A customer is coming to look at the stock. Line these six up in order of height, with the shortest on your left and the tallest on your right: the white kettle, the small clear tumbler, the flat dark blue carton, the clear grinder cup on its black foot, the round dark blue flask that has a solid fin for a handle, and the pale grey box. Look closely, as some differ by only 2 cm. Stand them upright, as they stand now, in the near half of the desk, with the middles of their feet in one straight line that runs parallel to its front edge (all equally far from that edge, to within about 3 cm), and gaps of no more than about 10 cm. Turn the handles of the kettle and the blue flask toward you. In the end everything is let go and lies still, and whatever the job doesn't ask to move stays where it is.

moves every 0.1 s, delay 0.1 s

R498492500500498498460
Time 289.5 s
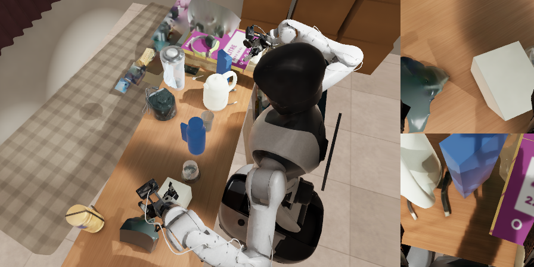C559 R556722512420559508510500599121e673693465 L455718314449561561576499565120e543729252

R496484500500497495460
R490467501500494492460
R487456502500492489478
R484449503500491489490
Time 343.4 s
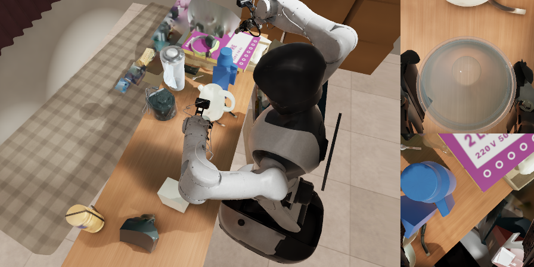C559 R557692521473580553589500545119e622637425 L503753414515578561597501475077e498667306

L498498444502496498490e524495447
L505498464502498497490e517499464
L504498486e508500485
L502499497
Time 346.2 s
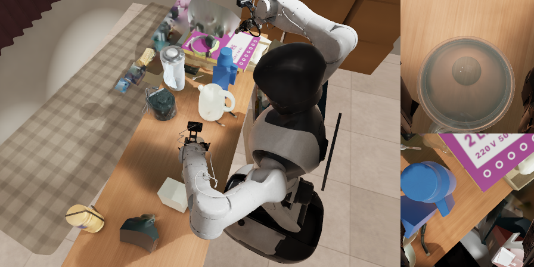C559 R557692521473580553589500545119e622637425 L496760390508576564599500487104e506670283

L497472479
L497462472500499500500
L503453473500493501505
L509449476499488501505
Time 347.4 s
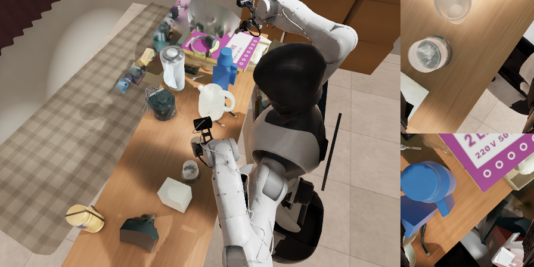C559 R557692521473580553589500545119e622637425 L507717365487583554597499526114e531681256

hold
hold
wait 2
L491504496498495498500e502495501
L468517481493482490500e507481505
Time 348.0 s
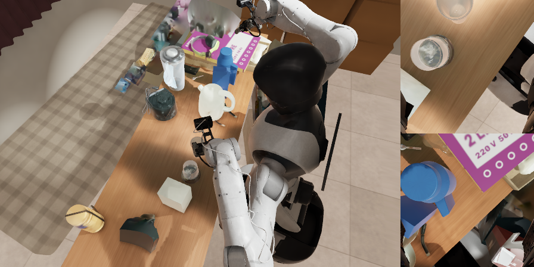C559 R557692521473580553589500545119e622637425 L507717364485583554596499528114e532679256

L444533457487466483500e512466511
L431543431482455481500e515457517
L434542413480452484500e514455523
L448533411481457489500e511462524
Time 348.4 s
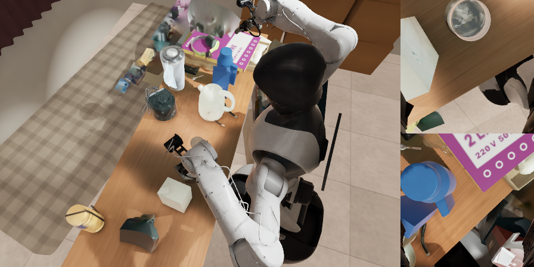C559 R557692521473580553589500545119e622637425 L485729345483594528569491571114e536667260

L470519435486471494500e506475517
L489507471494488498500e502490508
L498502494
hold
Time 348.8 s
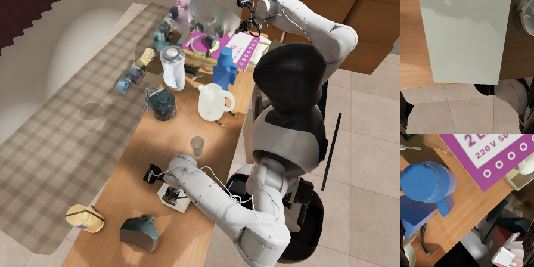C559 R557692521473580553589500545119e622637425 L474736324484598508541499591114e538658266

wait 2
L496515501e491503501
L492545503e476511501
L495555503e473515501
L503533501499500497500e484509501
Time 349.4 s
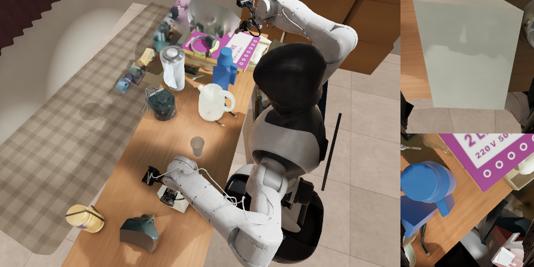C559 R557692521473580553589500545119e622637425 L470746325482598508541500591114e534660266

L503510500
hold
hold
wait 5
L500500500500500500460
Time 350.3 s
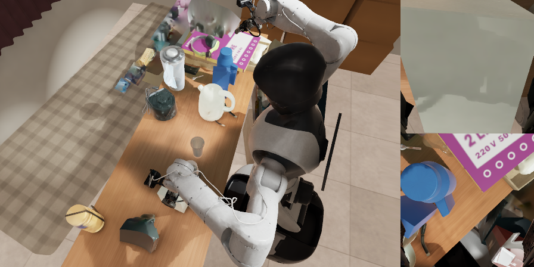C559 R557692521473580553589500545119e622637425 L471751325484598507541500591114e531662266

L500500500500500500460
L500500500500500500467
L500500500500500500473
L500500500500500500473
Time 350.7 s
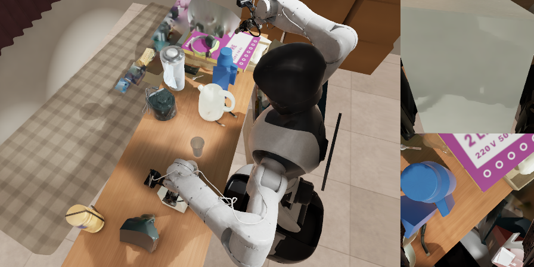C559 R557692521473580553589500545119e622637425 L471751325484598507541500591098e531662266

L500500500500500500473
L498492502500501500490
L497485503500502500490
L484477513500507501490
L474474523500512501490
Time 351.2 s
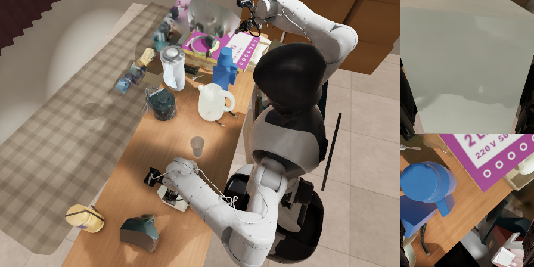C559 R557692521473580554589500545119e622637425 L470748327485599508544500590098e530661268

L467471529500515501490
L466470530500515500490
L466472529500514501490
L468474528500514501490
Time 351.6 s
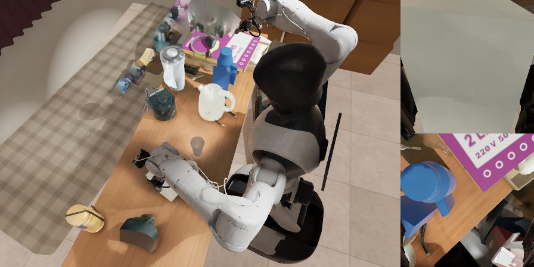C559 R557692521473580554589500545119e622637425 L459737338487599511562499578098e522657278

L477480521500510500490
L483485514500506501490
L491493507500503500490
L497497503e500495507
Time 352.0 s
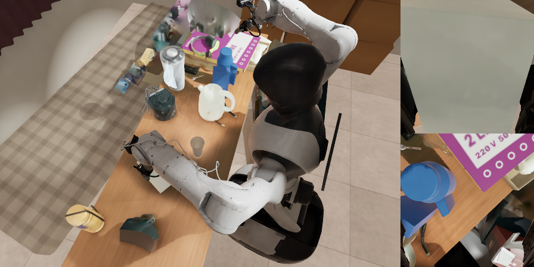C559 R557692521473580554589500545119e622637425 L450730345489599512572500570098e516655287

Le502496504
L498497499
L499497500
L499497500
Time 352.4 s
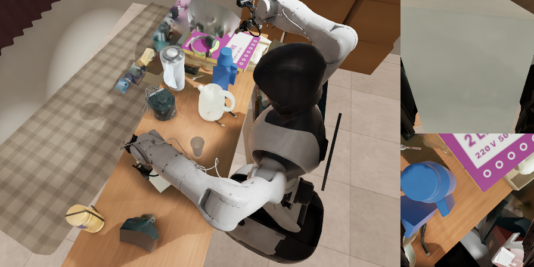C559 R557692521473580554589500545119e622637425 L450730345489599512572499569098e516654288

L499497500
hold
hold
hold
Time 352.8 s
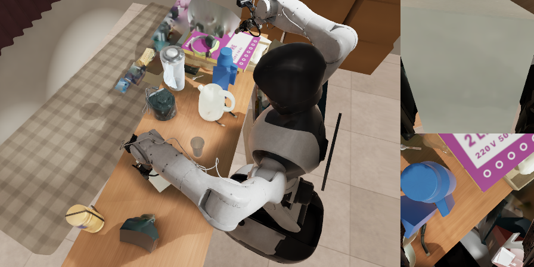C559 R557692521473580554589500545119e622637425 L450729345489599513572499569098e516654289

hold
L499497507500502501490e499498505
L497491526498508503490e496493520
L498486555497517505490e492488540
L507487583497525505490e489488558
L521494604497530503490e488493570
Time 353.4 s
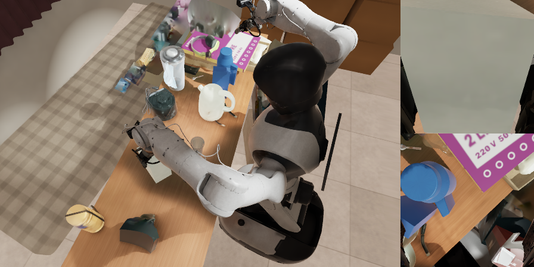C559 R557692521473580554589500545119e622637425 L450725360486598512583505556098e514651300

L540506616498534500490e489501576
L558518616500535497490e493509575
L568525603501532494490e496514567
L563524578501525493490e499516553
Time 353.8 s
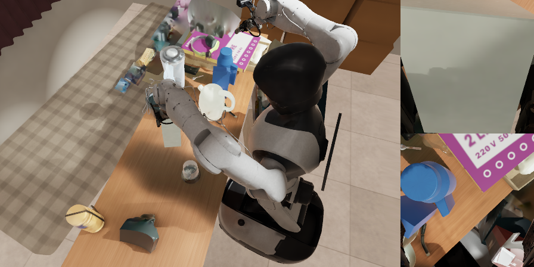C559 R557692521473580554589500545119e622637425 L468727405493598516599505511098e511651328

L543517547500515495490e500512533
L517507518500506498490e499506513
L503502504
hold
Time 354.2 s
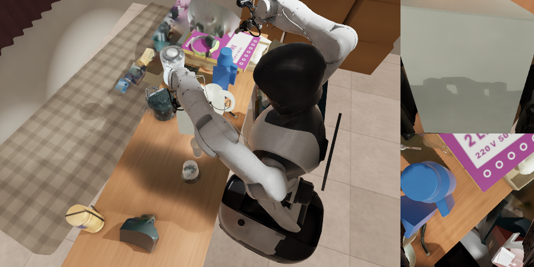C559 R557692521473580554589500545119e622637425 L482732421501599517600500492098e512655341

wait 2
L505505500e499500499
L517516500500505500490e501498498
L533529498499510500490e502496497
L546536494499513500490e504495497
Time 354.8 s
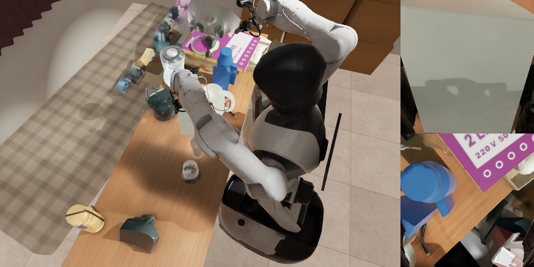C559 R557692521473580554589500545119e622637425 L486737422502598517599500488098e512654340

L551537490499514499490e504494496
L546531487499513499490e504495496
L531519490500509499490e502496497
L513507495500503499490e501498498
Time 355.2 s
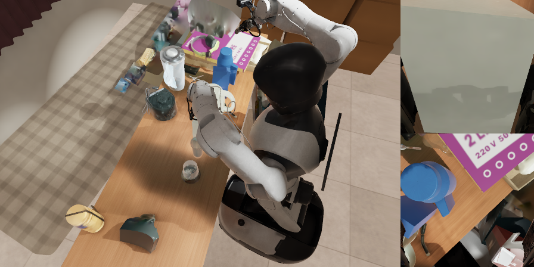C559 R557692521473580554589500545119e622637425 L504750418506599516595500470098e513653340

L502501498
L500500499
hold
hold
L500500500500500501519
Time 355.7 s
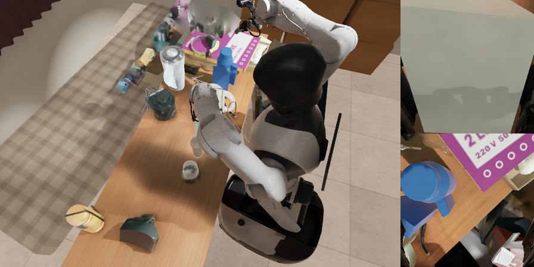C559 R557692521473580554589500545119e622637425 L506751418506599516595499468098e513653339

L500500500500500500519
L501500500500500500516
L501500499500500500505
hold
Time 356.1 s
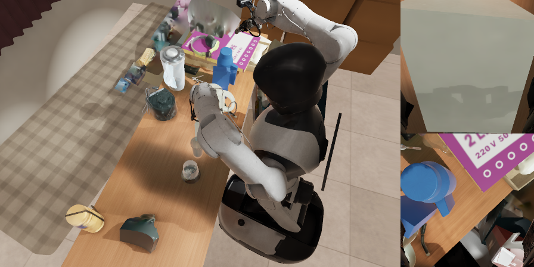C559 R557692521473580554589500545119e622637425 L506751418506599516595500468114e513652339

hold
hold
L500493499
L499486498
L498471496
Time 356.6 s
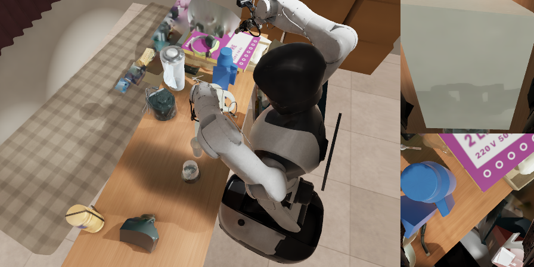C559 R557692521473580554589500545119e622637425 L506749417506599516595499469114e514651338

L496460494
L487455488504497500500
L480456482505494499500
L475460476506492499500
